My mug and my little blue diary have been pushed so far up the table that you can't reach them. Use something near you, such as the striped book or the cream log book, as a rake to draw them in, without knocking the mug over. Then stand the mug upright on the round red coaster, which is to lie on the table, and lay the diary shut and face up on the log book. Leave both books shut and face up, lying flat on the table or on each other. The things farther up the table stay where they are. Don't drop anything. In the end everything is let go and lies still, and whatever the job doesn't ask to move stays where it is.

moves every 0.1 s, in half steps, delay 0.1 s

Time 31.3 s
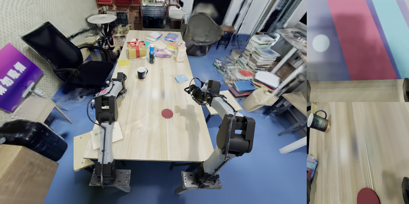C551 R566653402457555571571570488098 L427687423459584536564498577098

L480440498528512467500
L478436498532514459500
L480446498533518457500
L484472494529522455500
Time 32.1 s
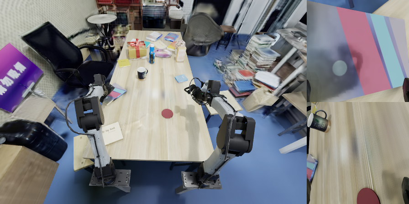C551 R566653402457555571571570488098 L412679420489577562559455567098

L489488491533528453500
L489486491535528451500
L491484491535528451500
L491490489535528451500
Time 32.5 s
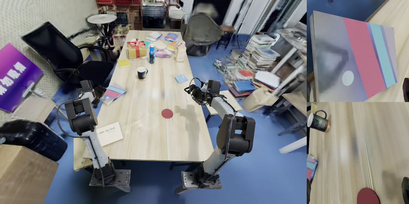C551 R566653402457555571571570488098 L402678418509563577551431551098

L493498487533528449500
L493514485530528447500
L492534481524528442500
L492548477522528440500
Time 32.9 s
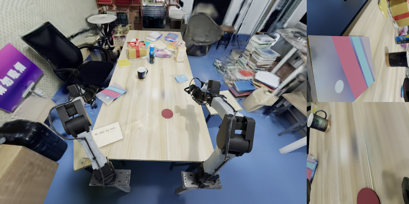C551 R566653402457555571571570488098 L394673417523544587543416532098

L494548477522530440500
L500560476522530440500
L508570479518530442500
L520568478505526448500
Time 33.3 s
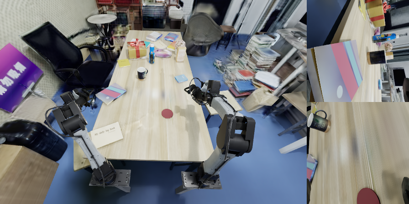C551 R566653402457555571571570488098 L387677416536521591529405510098

L528572479497524453500
L526560485500522462500
L522560486499518468500
L517566488493516469500
